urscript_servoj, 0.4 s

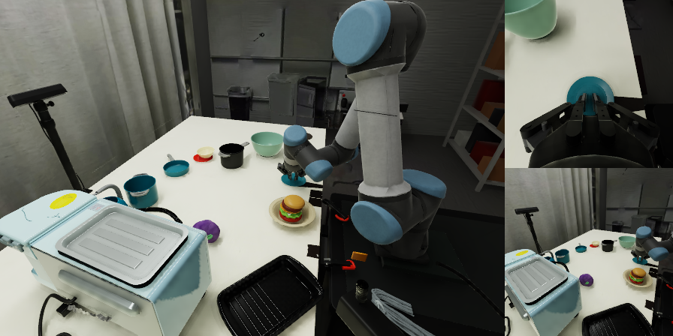R joints -223 -70 143 -184 -111 44, 351 -265 26, 0 -50 -87, -100 0 0, 14. Camera 298 660 608, 21 -83 -51, -97 -24 0
servoj([-3.8868, -1.2204, 2.4937, -3.2180, -1.9428, 0.7604])
rq_move(213)

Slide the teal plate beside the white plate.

servoj([-3.8340, -1.2722, 2.5554, -3.1772, -1.9430, 0.8234])
rq_move(212)
